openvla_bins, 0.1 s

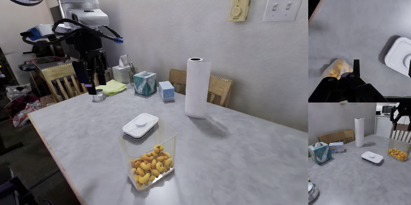R -175 -47 470, 2 87 49, 13 -49 86, 65. Camera 440, -5 -88 -48

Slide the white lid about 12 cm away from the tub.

133 130 136 129 140 134 188
